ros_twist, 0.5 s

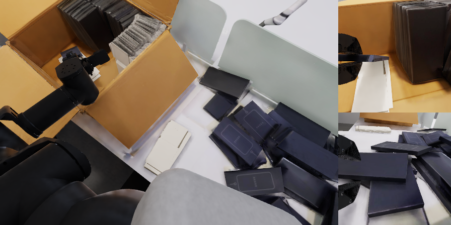R 208 -399 51, 30 76 -57, -3 -59 -81, 40. L 308 720 140, 30 74 -60, -23 -56 -80, 12. Camera 132 63 900, 27 20 -94, 59 -81 0

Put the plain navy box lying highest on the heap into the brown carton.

right_twist: {linear: {x: 0.019, y: 0.041, z: -0.041}, angular: {x: -0.01, y: 0.00, z: 0.00}}
right_gripper: {position: 0.041}
left_twist: {linear: {x: -0.011, y: -0.023, z: -0.096}, angular: {x: -0.43, y: 0.14, z: 0.02}}
left_gripper: {position: 0.062}
